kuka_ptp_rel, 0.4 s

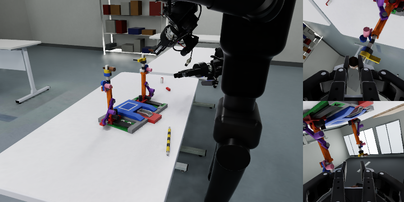R joints 19 -44 2 98 61 44 0, 288 -91 158, 63 77 -7, -72 63 29, 30. L joints -96 26 10 -120 -143 -23 -35, 370 -25 280, 59 -57 -57, 33 81 -48, 17. Camera 28 912 470, 34 -85 -40, -93 -37 0

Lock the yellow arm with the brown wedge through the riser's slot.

R: GRIP(30.9)
L: PTP_REL {A1 3.59, A2 -3.01, A3 -0.15, A4 2.44, A5 -1.64, A6 -3.47, A7 -0.55}
L: GRIP(0.0)
